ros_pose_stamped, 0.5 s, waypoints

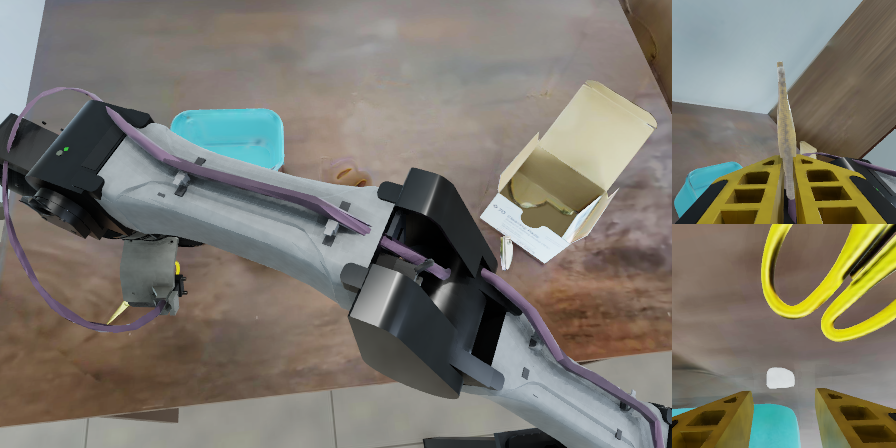R 315 126 25, 35 -6 -94, 13 99 -1, 34. L 303 244 272, 62 -77 14, -63 -38 68, 5. Camera 62 -3 547, 40 -10 -91, -12 -99 6
right_pose: {position: {x: 0.3146, y: 0.1262, z: 0.0246}, orientation: {x: 0.064, y: 0.982, z: -0.017, w: 0.178}}
right_gripper: {position: 0.0340}
left_pose: {position: {x: 0.3030, y: 0.2438, z: 0.2725}, orientation: {x: 0.655, y: -0.046, z: 0.513, w: 0.553}}
left_gripper: {position: 0.0047}

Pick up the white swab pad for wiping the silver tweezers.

right_pose: {position: {x: 0.3159, y: 0.1221, z: 0.0118}, orientation: {x: 0.064, y: 0.982, z: -0.017, w: 0.178}}
right_gripper: {position: 0.0332}
left_pose: {position: {x: 0.3029, y: 0.2438, z: 0.2727}, orientation: {x: 0.655, y: -0.047, z: 0.514, w: 0.552}}
left_gripper: {position: 0.0000}
